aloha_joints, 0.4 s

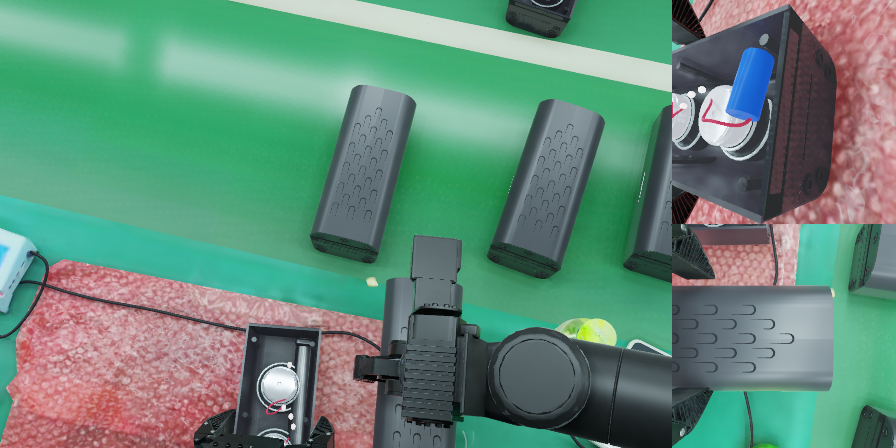R joints -87 -37 111 -116 -154 8 -68, 355 -62 102, 11 1 -99, 8 -100 0, 92. L joints -16 53 -71 -130 -95 -1 -67, 288 91 29, 52 -13 -85, -8 98 -20, 108. Camera 215 10 985, 33 6 -94, 18 -98 0
[-0.284, 0.920, -1.236, -2.277, -1.653, -0.020, -1.175, 1.00, -1.522, -0.647, 1.929, -2.017, -2.679, 0.135, -1.189, 0.85]

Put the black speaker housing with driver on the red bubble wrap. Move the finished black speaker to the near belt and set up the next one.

[-0.261, 1.014, -1.231, -2.454, -1.649, -0.003, -1.261, 1.00, -1.522, -0.647, 1.929, -2.017, -2.679, 0.135, -1.189, 0.47]
